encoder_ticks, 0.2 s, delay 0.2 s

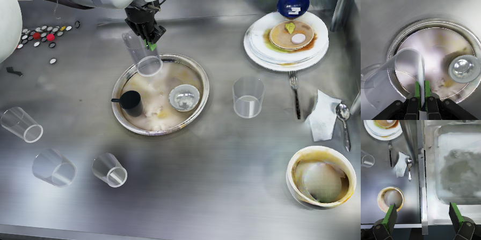R joints -3 -64 -7 -160 -3 125 -7, 346 -361 404, 49 0 -87, 1 -100 0, 87. L joints 2 22 -7 -107 9 134 20, 664 266 183, 13 6 -99, -49 -87 -11, 9. Camera 0 -1 721, 57 21 -79, 13 -98 -17
2009,1322,1969,226,2014,3468,1972,87,2071,2294,1965,836,2155,3576,2271,9

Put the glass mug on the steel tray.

2009,1322,1969,226,2014,3468,1972,87,2067,2320,1968,839,2160,3599,2264,0
